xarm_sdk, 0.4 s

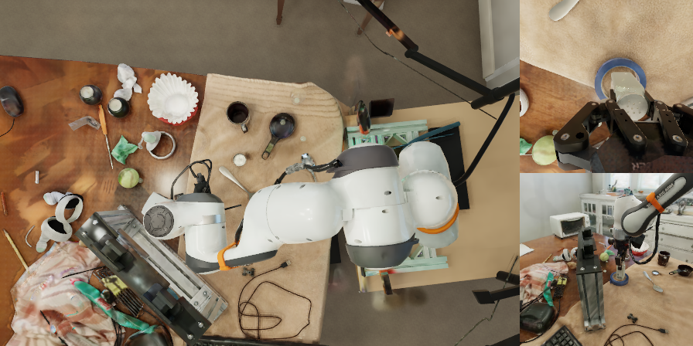R 621 6 100, -1 0 -100, -16 99 0, 43. Camera 401 -13 1252, 0 -8 -100, -100 9 -1
arm.set_servo_cartesian([621.2, 6.1, 100.5, 179.8, -0.6, -170.8])
arm.set_gripper_position(410)

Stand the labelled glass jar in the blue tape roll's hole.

arm.set_servo_cartesian([625.0, 6.5, 84.0, 179.8, -0.3, -170.8])
arm.set_gripper_position(29)
